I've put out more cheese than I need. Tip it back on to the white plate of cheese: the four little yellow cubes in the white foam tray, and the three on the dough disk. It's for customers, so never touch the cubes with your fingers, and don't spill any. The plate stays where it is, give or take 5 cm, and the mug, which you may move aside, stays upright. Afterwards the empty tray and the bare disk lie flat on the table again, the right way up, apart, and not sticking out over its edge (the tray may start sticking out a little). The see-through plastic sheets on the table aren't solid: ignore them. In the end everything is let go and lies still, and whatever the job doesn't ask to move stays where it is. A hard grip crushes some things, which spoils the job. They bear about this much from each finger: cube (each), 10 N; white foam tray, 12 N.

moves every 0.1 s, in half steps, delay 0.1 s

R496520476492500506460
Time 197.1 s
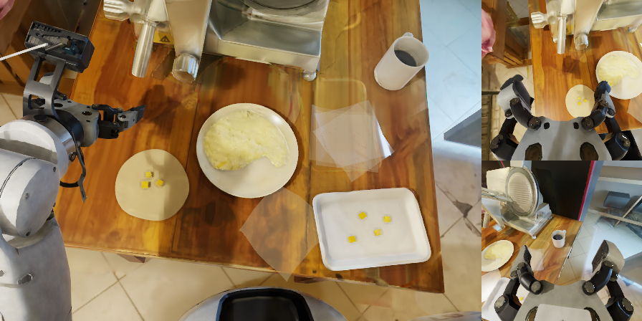C568 R631594330470523592595499531121e629624210 L462627324519560578597501476120e467617204

R490538454484500511460
R493532461487500509460
R494532460487500509460
R492540450485500513460
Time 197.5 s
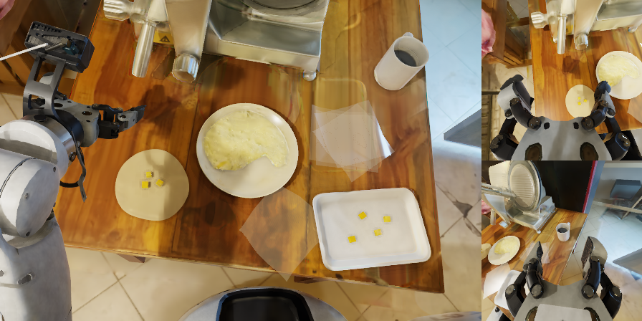C568 R629600323467530590594509532065e627624204 L462627324519560578597501476120e467617204

R491548441481500515460
R494532460487500509468
R494532460487500509481
R490538451484498511492
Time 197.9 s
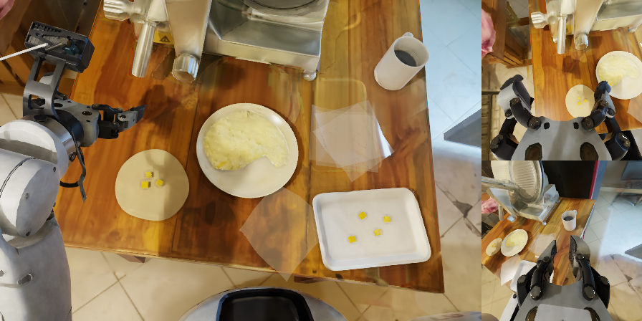C568 R627607314463536586593520531018e624623195 L462627324519560578597501476120e467617204

R491550441479500515500e503480437
R495532462487500509500e510482452
R494534460486500507500
R490538451484500511500
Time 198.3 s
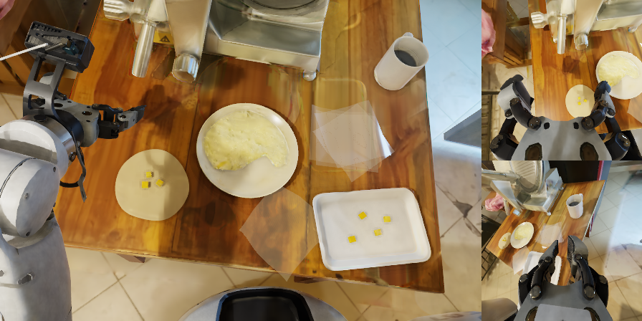C568 R625615305460542581591531529017e624620186 L462627324519560578597501476120e467617204

R488548440480500514500
R494532460487500509500e510476454
R494532460487498509500e517472454
R491542448484498511500
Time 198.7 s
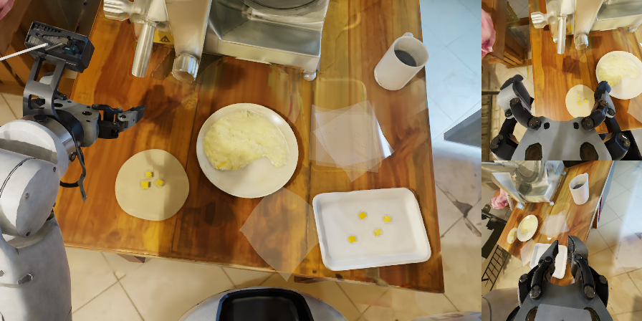C568 R623622296455546577587541526017e623616178 L462627324519560578597501476120e467617204

R490552439477500513500
R494536460484500509500e507474464
R494534460487500509500e513470462
R491542448484498511500
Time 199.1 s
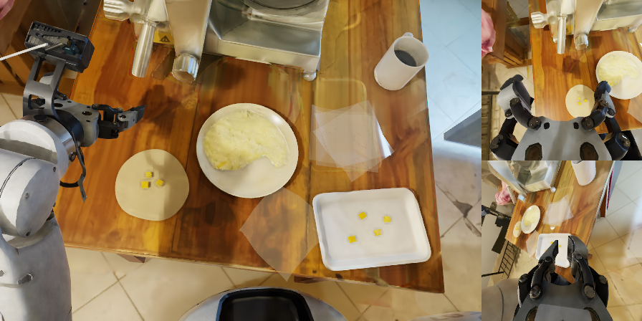C568 R621629287451551571584550521017e623611170 L462627324519560578597501476120e467617204

R488552438479498515500
R494534460485500510500
R494534460485500510500e509472472
R490540451484500511500e513464466
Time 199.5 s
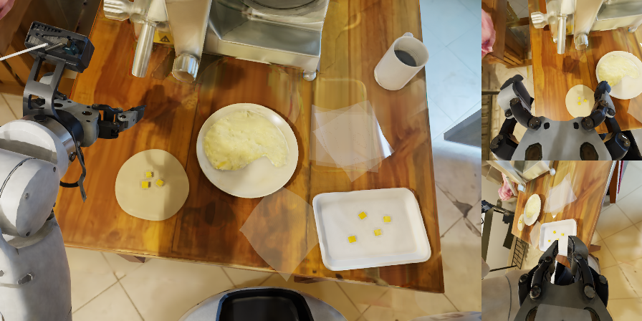C568 R619636278446554565579559516017e623605164 L462627324519560578597501476120e467617204

R491550441479500512500
R493534459485500510500
R493528466488500508500
R493526469490498507500e513478484
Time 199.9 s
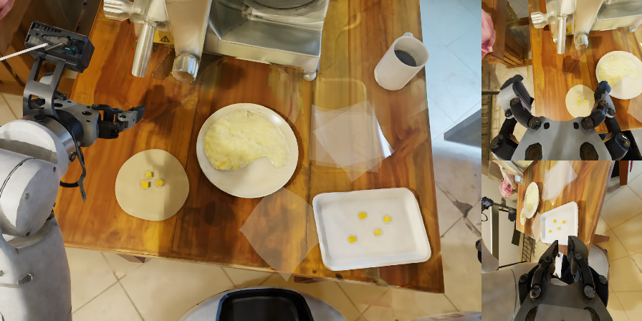C568 R618643269442557559575566510017e625600159 L462627324519560578597501476120e467617204

R493524469488498508500e519476485
R495520475492498506500
R496516481493500505500
R496514483493500505500
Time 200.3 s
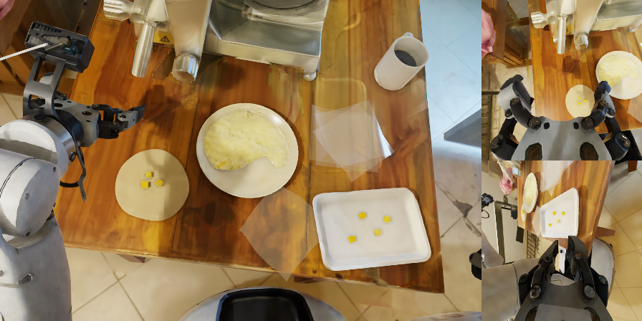C568 R617647264439557555572570507017e626597157 L462627324519560578597501476120e467617204

R497512485495500503500
R497512485495500503500e512484492
R497512485495500503500e514484493
R497512485495500503500
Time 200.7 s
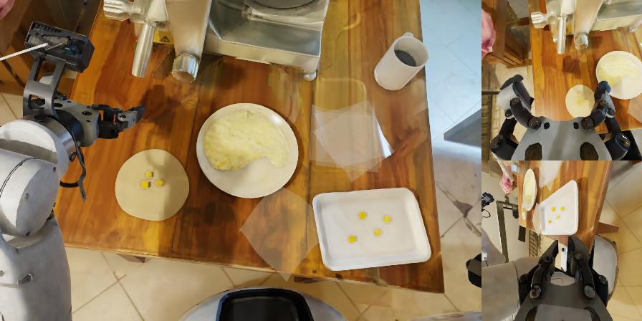C568 R616649261438558553570571505017e627596157 L462627324519560578597501476120e467617204

R499508491
R501502497
hold
hold
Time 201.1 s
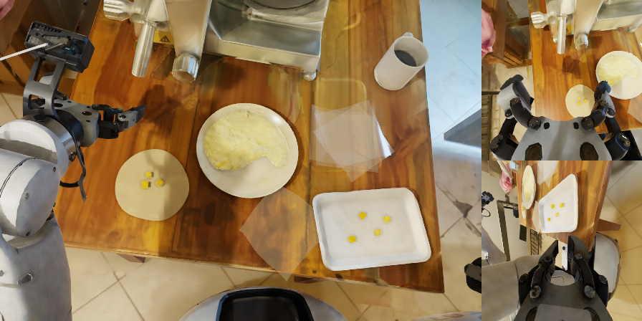C568 R616650260437557553569572504017e628595156 L462627324519560578597501476120e467617204

hold
R499510503493506505500
R497520507488512511500
R494528509483516517500
R494534512479518519500
R494536512476520519500
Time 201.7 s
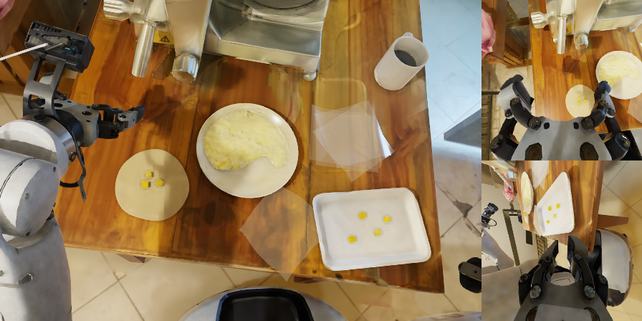C568 R615656262437558553561578487017e628598158 L462627324519560578597501476120e467617204

R495534513478520520500
R491532516481518518500e507516517
R489534515481516515500e506516515
R484528516488510511500
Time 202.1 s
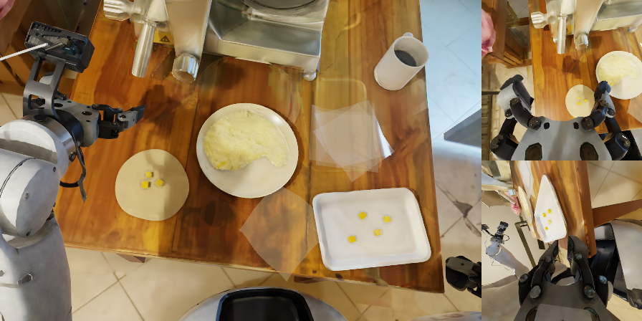C568 R614663264437558552548581467017e628601161 L462627324519560578597501476120e467617204

R484522519495506506500
R486518515
R487514514
R488510511
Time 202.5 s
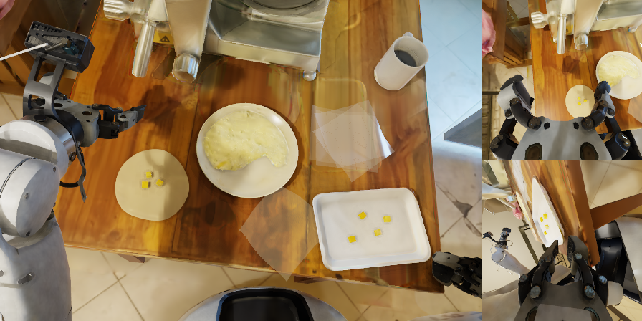C568 R611666266437558552545582464017e627604163 L462627324519560578597501476120e467617204

R488508511
R490508510
R490508510
R491508508
